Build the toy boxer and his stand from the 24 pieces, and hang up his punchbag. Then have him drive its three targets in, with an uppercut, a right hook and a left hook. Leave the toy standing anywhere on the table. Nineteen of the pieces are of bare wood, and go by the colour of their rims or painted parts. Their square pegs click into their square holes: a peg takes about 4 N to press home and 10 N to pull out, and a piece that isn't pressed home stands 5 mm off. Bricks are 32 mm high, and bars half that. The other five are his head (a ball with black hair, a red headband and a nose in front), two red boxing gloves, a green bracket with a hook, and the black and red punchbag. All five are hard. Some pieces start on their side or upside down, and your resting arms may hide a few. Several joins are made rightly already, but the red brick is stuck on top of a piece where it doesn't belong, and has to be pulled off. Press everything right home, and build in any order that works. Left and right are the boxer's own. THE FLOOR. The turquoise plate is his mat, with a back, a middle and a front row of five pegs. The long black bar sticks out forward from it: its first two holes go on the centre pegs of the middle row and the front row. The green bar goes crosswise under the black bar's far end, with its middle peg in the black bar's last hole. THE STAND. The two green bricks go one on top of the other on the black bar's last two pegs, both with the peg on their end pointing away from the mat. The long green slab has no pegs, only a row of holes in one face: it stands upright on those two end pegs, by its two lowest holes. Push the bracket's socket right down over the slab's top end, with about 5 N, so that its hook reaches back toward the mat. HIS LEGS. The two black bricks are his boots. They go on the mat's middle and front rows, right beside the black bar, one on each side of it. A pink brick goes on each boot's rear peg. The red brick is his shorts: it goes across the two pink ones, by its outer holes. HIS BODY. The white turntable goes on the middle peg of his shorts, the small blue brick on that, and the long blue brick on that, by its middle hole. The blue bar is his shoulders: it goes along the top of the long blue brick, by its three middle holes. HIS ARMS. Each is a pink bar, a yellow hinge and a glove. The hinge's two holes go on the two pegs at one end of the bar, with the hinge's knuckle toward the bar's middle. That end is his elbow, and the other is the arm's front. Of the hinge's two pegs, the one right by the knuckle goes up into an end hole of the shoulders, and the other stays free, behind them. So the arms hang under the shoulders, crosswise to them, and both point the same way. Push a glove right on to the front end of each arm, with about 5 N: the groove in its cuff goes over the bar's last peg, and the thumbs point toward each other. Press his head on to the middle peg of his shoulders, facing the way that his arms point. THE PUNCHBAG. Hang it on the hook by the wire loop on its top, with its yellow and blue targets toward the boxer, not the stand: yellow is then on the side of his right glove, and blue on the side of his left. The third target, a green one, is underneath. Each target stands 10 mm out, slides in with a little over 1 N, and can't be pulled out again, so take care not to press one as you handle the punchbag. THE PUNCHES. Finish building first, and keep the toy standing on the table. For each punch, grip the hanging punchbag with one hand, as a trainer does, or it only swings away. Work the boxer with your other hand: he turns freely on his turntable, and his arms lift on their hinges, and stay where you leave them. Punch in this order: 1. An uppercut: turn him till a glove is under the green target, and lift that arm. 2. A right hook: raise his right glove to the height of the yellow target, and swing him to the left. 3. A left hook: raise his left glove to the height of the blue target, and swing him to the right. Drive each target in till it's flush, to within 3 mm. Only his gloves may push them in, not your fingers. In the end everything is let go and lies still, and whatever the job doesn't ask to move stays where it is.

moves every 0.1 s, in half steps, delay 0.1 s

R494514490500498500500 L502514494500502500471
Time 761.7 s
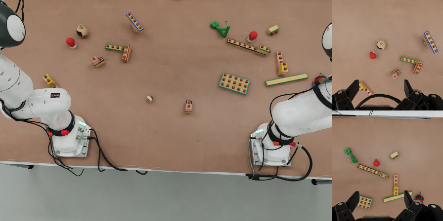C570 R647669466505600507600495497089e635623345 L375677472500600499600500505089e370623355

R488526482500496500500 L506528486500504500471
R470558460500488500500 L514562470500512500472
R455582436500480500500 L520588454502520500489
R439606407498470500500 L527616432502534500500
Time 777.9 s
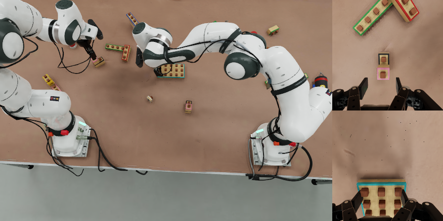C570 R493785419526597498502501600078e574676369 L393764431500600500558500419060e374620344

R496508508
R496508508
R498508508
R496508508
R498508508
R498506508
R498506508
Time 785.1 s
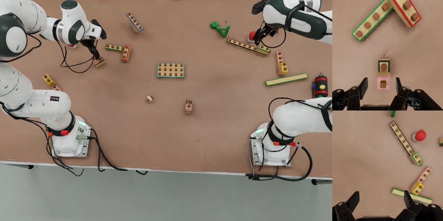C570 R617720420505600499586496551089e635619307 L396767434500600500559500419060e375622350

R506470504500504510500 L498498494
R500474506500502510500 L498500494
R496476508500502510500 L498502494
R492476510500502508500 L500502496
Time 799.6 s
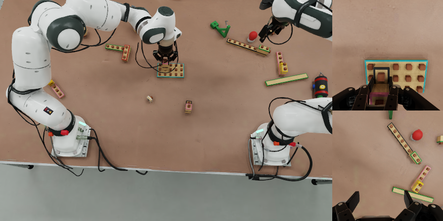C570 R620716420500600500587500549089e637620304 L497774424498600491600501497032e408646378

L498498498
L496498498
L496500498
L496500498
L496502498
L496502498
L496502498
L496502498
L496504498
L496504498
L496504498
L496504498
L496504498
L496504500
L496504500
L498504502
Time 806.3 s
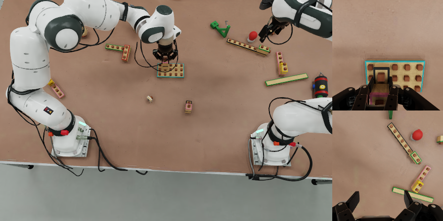C570 R620716420500600500587500549089e637620304 L497772425500600493600499497032e407645378

L500502496
hold
hold
hold
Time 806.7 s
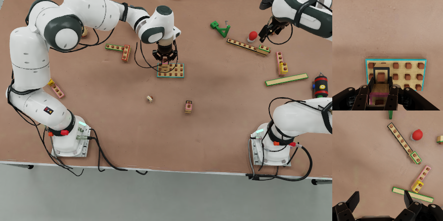C570 R620716420500600500587500549089e637620304 L496772424500600491600500498032e407644378

hold
L502502502
L500504502
L500506502
L500506502
L500508502
L500508502
L500508502
L500510502
L502510502
L502510502
L502510502
L504508504
L504508504
L504504506
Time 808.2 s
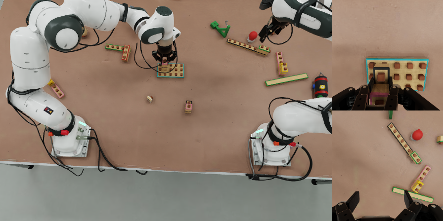C570 R620716420500600500587500549089e637620304 L496773423500600491600500498032e407645378

L506504506
L504502506
L504502506
L502502504
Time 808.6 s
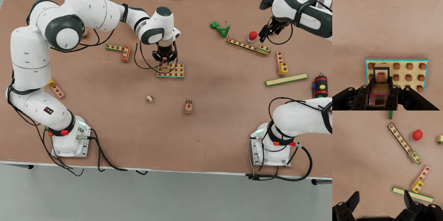C570 R620716420500600500587500549089e637620304 L496774424500600491600500498032e408645378

L502502504
L502502504
L502502504
L502502504
L502502504
L502502502
hold
L502502502
hold
L502502502
L502502502
L502504504
L500504504
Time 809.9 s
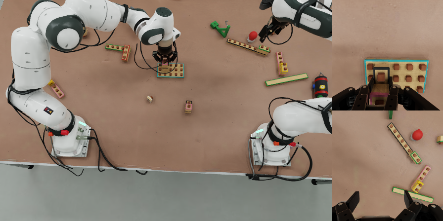C570 R620716420500600500587500549089e637620304 L497775424500600491600499498032e408645378

L500504504
L500502504
L500502502
hold
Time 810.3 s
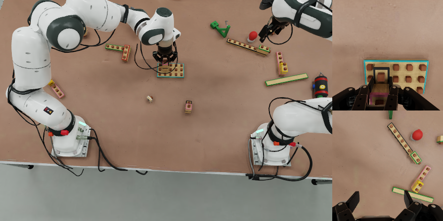C570 R620716420500600500587500549089e637620304 L497775424500600491600499498032e408646379

L498502502
L498504502
L498504502
L498506502
L498508502
L498510500
L498512500
L498512500
L498512500
L498512500
L498512500
L498512498
L500504498
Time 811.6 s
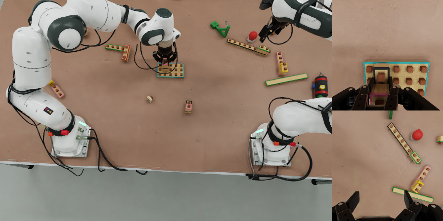C570 R620716420500600500587500549089e637620304 L497777424500600492600500497032e408646379

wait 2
L498510498
L496522496
L494532496498500500490
L494544494
L492554494496500500490
L490560494
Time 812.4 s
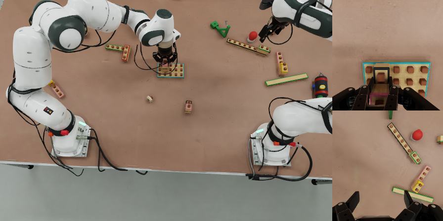C570 R620716420500600500587500549089e637620304 L497777424500600491600500497032e409647379

L490558494
L490556494
L500500500500500500490
hold
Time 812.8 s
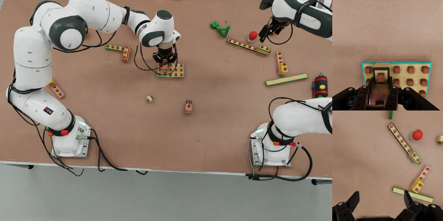C570 R620716420500600500587500549089e637620304 L497779424500600491600500497032e409647380

L500498500
L498496498
L498496498
L496494498
L496494498
L498490498
L498486498
L498486498
L498486498
L498486498500500500524
L498486498500500500524
L498486498500500500524
L498488498500500500515
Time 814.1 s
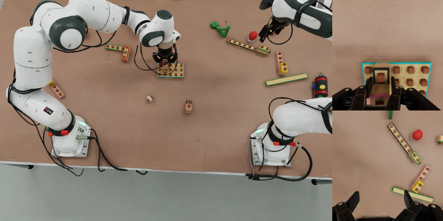C570 R620716420500600500587500549089e637620304 L497778424500600491600500497047e409647380

L496490496
L494492496
L494496494
L494498494
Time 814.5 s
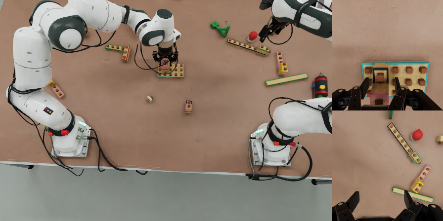C570 R620716420500600500587500549089e637620304 L497777424500600492600499497055e409647379

L494500492
L496502494
L496502494
L498502496
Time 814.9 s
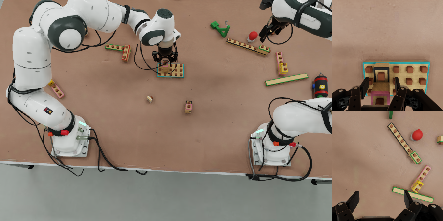C570 R620716420500600500587500549089e637620304 L497777424500600492600500497055e409647379

L498500496
hold
hold
hold
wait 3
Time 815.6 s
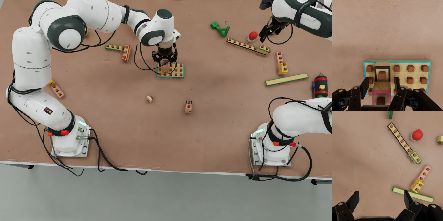C570 R620716420500600500587500549089e637620304 L496777424499600492600500496055e409646379

hold
L502496500
L500492502
L500474504
L500456504
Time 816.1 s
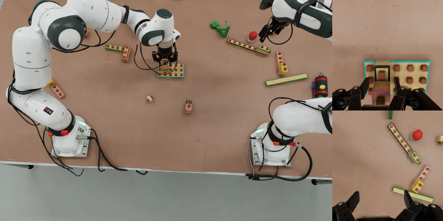C570 R620716420500600500587500549089e637620304 L496777424500600491600500497055e408646379

L492418510
L484384514
L442380535502506502500
L405388553504508502500
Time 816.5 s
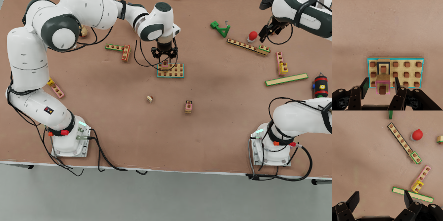C570 R620716420500600500587500549089e637620304 L496766425500600491600499497055e405642376

L367424563504512500500
L343456566504512500500
L333482562504514500500
L335496560506514500500
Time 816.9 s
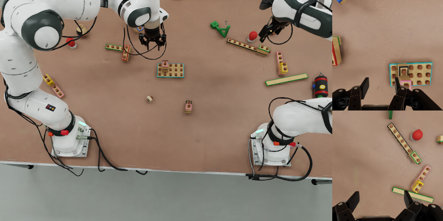C570 R620716420500600500587500549089e637620304 L477753435500600493600500492055e395633370

L343506562508514500500
L345510564508514498500
L359522559508514498500
L371534557506512498500
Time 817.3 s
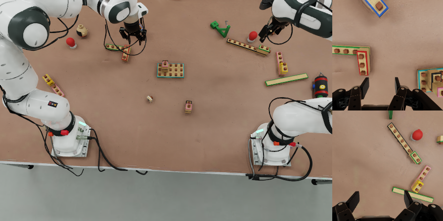C570 R620716420500600500587500549089e637620304 L452754445499600495599501485055e387629367

L412542541506508498500
L448548527504506498500
L482542516504506500500
L502538512504506500500
